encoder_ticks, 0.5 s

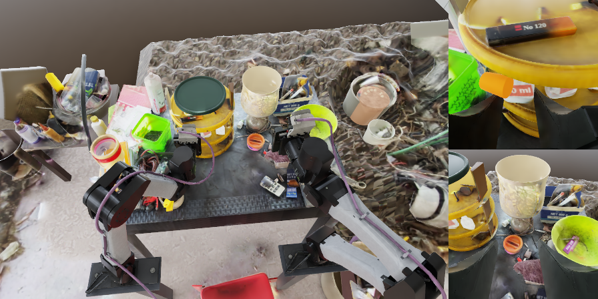R joints 28 47 39 4 20 -1, 312 -213 285, 99 13 -5, 13 -99 3, 54. L joints -40 109 46 63 -37 2, 433 84 129, 100 -4 -2, -4 -100 -5, 39. Camera -162 -7 924, 55 -3 -84, -9 -100 -2
2362,2578,2494,2098,2278,2038,54,1596,3294,2566,2760,1623,2074,39

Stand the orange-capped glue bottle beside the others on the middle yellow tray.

2362,2578,2494,2098,2278,2038,54,1609,3331,2606,2757,1623,2074,25
